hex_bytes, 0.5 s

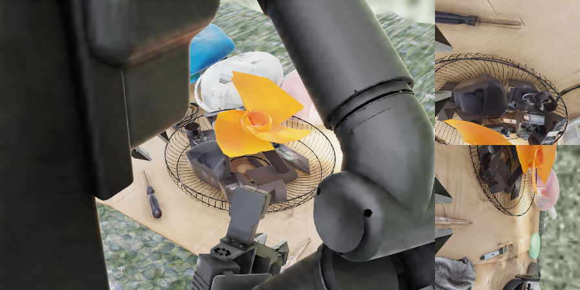R 89 638 659, 45 42 79, 87 0 -49, 29. L -131 623 938, 56 79 25, 72 -62 31, 44. Camera 756, 0 55 83, 100 0 0

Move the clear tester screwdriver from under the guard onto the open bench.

800800800800800800BA580A805801800800800944
